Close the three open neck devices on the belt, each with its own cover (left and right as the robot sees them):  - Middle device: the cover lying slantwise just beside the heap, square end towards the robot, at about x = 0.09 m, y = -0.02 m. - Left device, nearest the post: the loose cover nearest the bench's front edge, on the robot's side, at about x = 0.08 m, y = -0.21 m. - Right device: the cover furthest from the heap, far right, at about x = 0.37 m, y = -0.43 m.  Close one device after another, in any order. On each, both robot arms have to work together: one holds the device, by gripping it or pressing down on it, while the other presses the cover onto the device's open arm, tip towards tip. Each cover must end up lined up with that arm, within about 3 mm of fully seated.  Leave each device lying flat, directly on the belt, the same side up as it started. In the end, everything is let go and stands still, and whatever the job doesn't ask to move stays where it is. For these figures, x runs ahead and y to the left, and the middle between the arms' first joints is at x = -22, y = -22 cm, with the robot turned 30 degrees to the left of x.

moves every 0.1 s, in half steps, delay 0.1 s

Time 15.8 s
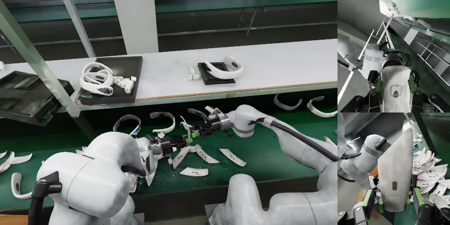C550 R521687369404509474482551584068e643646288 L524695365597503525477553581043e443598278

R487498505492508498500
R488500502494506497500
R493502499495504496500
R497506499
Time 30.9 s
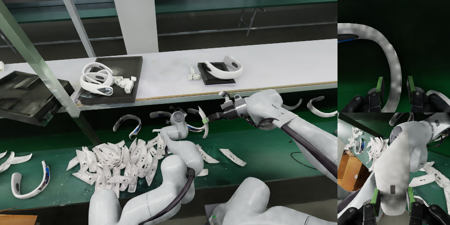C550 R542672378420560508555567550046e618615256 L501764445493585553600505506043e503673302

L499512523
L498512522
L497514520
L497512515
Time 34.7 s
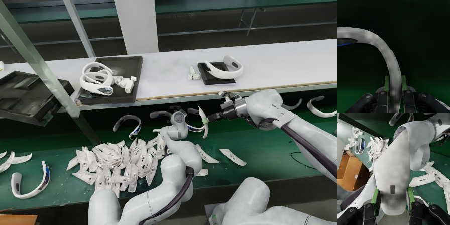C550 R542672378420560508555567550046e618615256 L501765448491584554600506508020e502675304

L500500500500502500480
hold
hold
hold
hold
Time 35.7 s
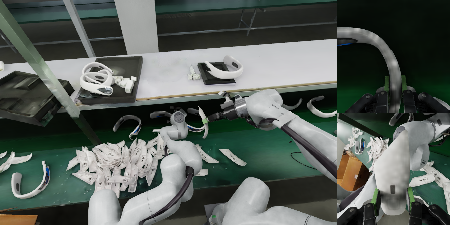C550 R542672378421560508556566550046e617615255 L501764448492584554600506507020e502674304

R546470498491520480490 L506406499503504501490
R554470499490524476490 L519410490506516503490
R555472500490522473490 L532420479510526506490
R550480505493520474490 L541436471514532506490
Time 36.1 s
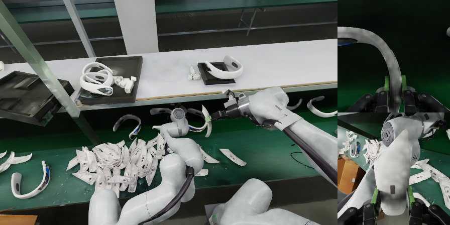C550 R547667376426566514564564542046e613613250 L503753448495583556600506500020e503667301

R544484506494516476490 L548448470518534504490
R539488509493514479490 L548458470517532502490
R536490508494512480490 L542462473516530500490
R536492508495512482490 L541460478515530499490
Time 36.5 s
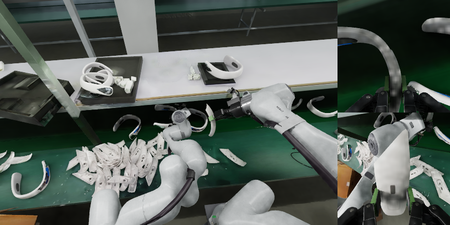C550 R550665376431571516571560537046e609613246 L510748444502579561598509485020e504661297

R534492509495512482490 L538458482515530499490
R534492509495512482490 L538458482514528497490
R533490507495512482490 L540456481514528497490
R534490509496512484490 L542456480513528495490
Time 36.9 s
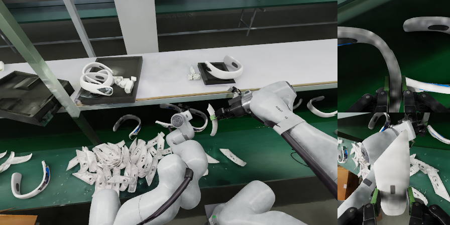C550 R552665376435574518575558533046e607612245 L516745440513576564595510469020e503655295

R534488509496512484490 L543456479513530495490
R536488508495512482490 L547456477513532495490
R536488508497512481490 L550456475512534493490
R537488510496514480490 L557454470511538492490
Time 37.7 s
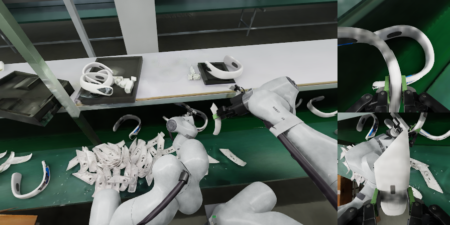C550 R557663377445581521583550524046e602610243 L532737428543568559574511434020e501643289

R541488512495518478490 L568434453509550479490
R541488512495518478490 L570432449508550477490
R541486512495518478490 L573430445508550473490
R541486512495518478490 L575424442506550469490
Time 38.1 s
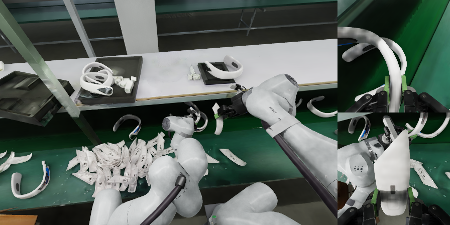C550 R559662377452585522587545517046e599609243 L543732419563563545554506416020e499637286

R541486512497518477490 L575420440506550465490
R540488515497520477490 L570420440504548461490
R539488513497520477490 L567420442503546460490e478476514
R537488514497520477490 L560422443504542457490e481484519
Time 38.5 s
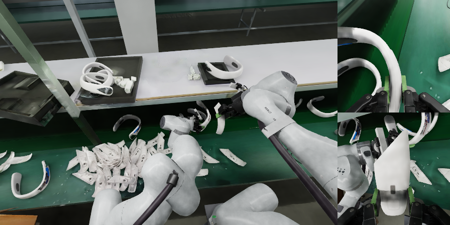C550 R561662378458588522591540511046e596608243 L553726408580553528533500406020e496632287

R537488514497518477490 L560426443503540455490
R536486517497518477490 L558426442503536451490
R536486517497518477490 L558426442503534446490
R536486517497520477490 L556422439505530441490
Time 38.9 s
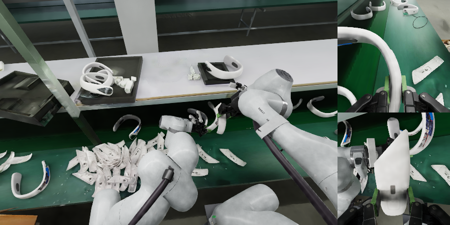C550 R563663378467592522594533504046e593606244 L564717394594533505508494400020e493631290

R536488517498520479490 L553420438505528436490
R536488517497520477490 L552416432506524431490
R534488518497520477490 L549416426508522426490
R535488520498520476490 L544416425511518422490
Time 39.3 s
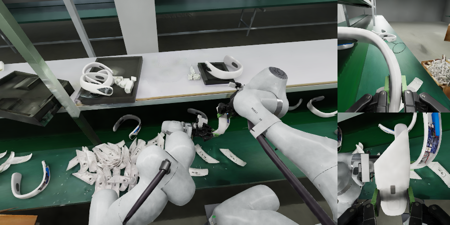C550 R565664379474594522596527497046e590605245 L571710382599506491491495401020e492632294

R534488521498520476490 L537420424514514420490
R531488520499518478490 L528432438515508426490e524554524
R530486518500518479490 L520448448514504433490e529562521
R529482516502514483490 L512470471512502450490
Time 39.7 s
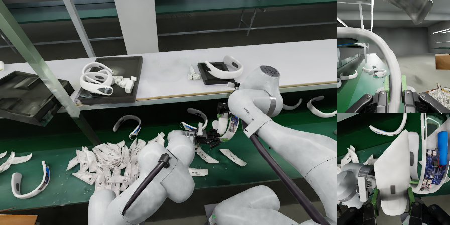C550 R566665380483596520598520490046e587603247 L578697367593469482483505402020e492634297

R529480516503512485490 L506486486511500465490
R528476514502510487490 L499494507508500477490
R525476514503508489490 L497496520506500486490
R525476514503506489490 L496498527504500491490
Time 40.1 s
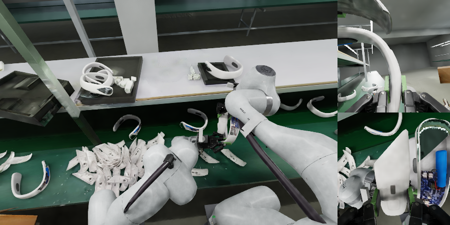C550 R566666380486597520598517487046e586603248 L580694360587455481484512402020e494638297

R524476512506506490490 L498500526503500494490
R519478510504506491490 L499502523503502494490
R510486506503504496490 L501502522503502494490
R503492501 L500504518503502494490
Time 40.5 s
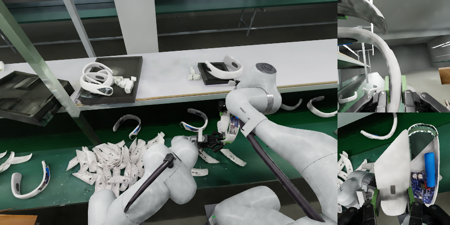C550 R569664382490597521598513484046e586603248 L579694361587454481485512402020e494639298

L500506513
L502506508
R496502500
R496502500 L503496501
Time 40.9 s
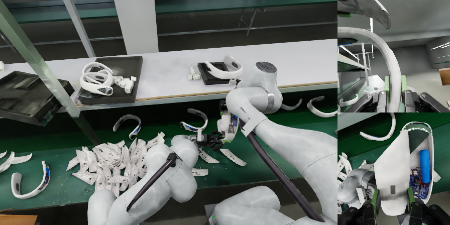C550 R570663382491597522598512484046e586603248 L579695364585452479485515402020e495642299

L500492500
L497492499
L497494499
L497494499
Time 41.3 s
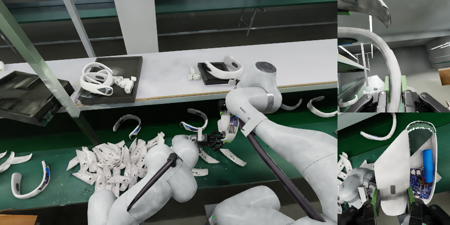C550 R569663382491597522598513484046e586603248 L580695364585452479484515402020e496643300

L497494499
L497494499
L497494499
L499494498
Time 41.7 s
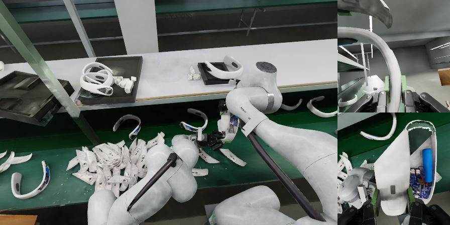C550 R569663382491597522598513484046e586603248 L579695364585452479484514402020e496643300

L498494496
L498496496
L498498496
hold
L501502497
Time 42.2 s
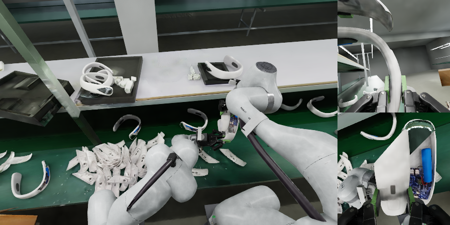C550 R569663382491597522598513484046e586603248 L579694364585452479484514402020e495642299

hold
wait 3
R505500497501500497490
R509500495500500496490
R522498490499500489490
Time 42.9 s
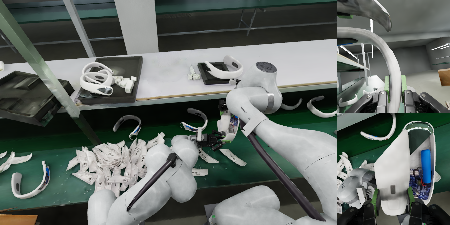C550 R570663382491597522598512484046e586603248 L579694363585452479484514402020e495642299

R534498487497502486490
R549498481494504480490
R559498475494506476490
R560504477495506478490
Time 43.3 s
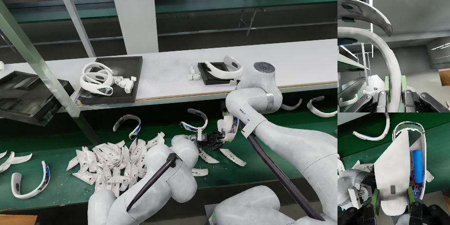C550 R575664381500598520599504484046e586603248 L579694364585452480484514402020e495642299

R555508480496506480490
R537512485495504487490
R523518488496504493490
R512514489497504495490
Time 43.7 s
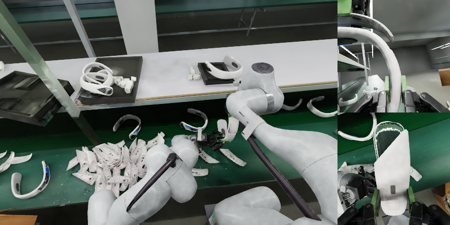C550 R581665380507598519598496483046e585602248 L579694364585452480484514402020e495642299

R509510491
R508506494
R506504494
R509504495
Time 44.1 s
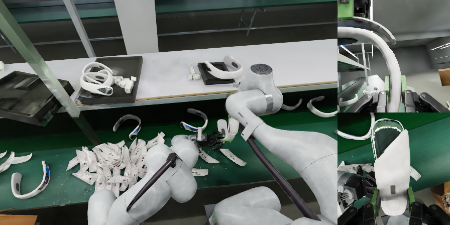C550 R581666379508598518598495483046e584602247 L579694364585452480484514402020e495642299

R507504496
R505504497
hold
hold
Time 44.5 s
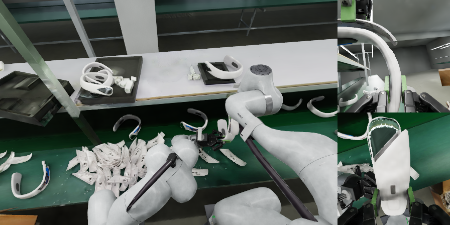C550 R582666379510598518598494481046e583602247 L579694364585452480484514402020e495642299

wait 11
R497504504
R498508505499498503490
R498514505
R500518504
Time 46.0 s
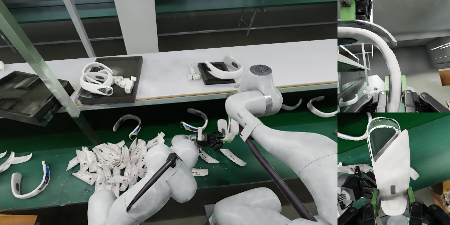C550 R582666379509598518598494481046e583602247 L579694364585452480484514402020e495642299

R500518504
R500518504
R499514503
R499510503
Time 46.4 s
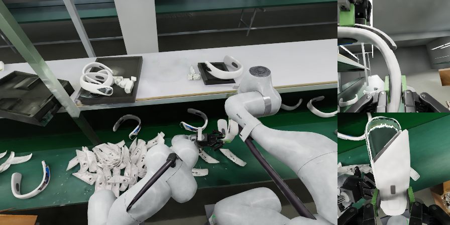C550 R582668379509598518598494481046e583602248 L579694364585452480484514402020e495642299

R499508503
R499506503
R499504503
R499504503
R498504501
hold
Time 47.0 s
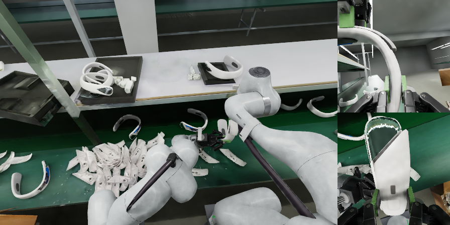C550 R583669380509598518598494481046e583602248 L579694364585452480484514402020e495642299

hold
hold
hold
hold
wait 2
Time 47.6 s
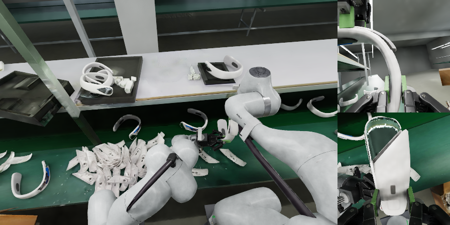C550 R583670380509598518598494482046e583602248 L579694364586452480485514402020e495642299

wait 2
R496502500
R495502498
R493502499
R491502500
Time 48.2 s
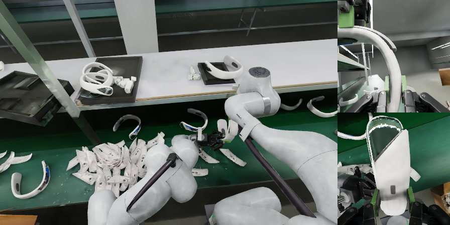C550 R582670380508598518598495482046e583602248 L579694364586452480485514402020e495642299

R491502500
R491500500
R494500501
R492500502
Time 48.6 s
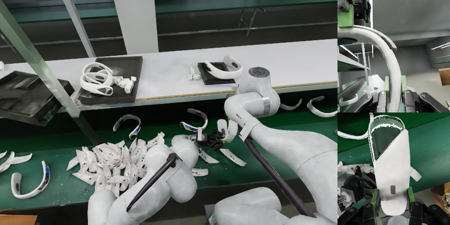C550 R581670380508598518598495483046e583602248 L579694364586452480485514402020e495642299

R492502502502500504490
R492502502501500506490
R492502502502498512490
R492504502503496519490
R494504501504496520490
R494502501505496522490 L501498497
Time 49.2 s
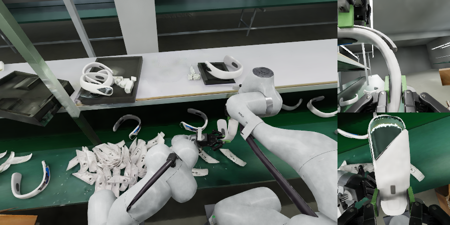C550 R581670380502598518599501483046e584602248 L579695364586452480485514402020e495642299

R493500499505496518490 L501496497
R495498498505498513490 L503496496
R495496498506498508490 L503494496
R495496498505498504490 L503494496
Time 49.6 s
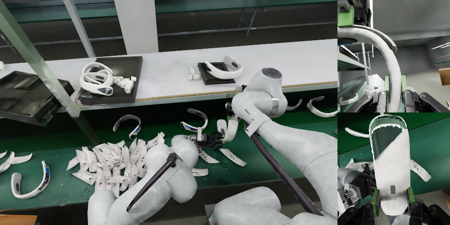C550 R581671380494598518598509484046e586602248 L579695364586453480485514402020e496642299

R495496498 L503494496
R495498498 L501494497
R495498498 L501494497
R495498498 L501494497
R495498498 L501494497
R495498498 L501494497
R495498498 L501496497
R495498498 L500496496
R493500499504498503514 L500496496
R493500499504498503510 L500496496
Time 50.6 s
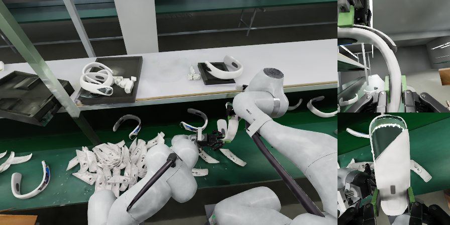C550 R581671380493598518598510485046e586603248 L579695364586453480484514402020e496642299

R493500499504498503510 L500496496
R495500498503498501505
hold
hold
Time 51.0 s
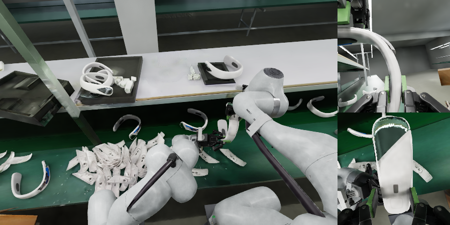C550 R581671380493598519598510485056e586603248 L580694363585452479484514402020e496642299

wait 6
R498490496
R499482494
R501474488505500502500
R503468480506500503500
R505472475507500505500 L497502504
R506478469506500506500 L498508505
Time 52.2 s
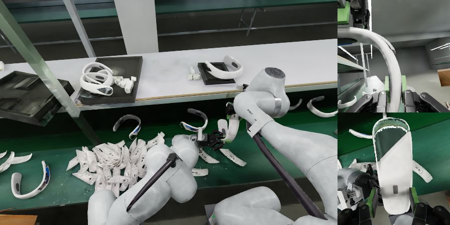C550 R581668380492597521598512485056e587603246 L579693363584451478483515403020e495642299

R506486469503500505500 L499514507
R506490472 L500518509498498505490
R503492476 L500516509498498505490
R502492478 L502514508
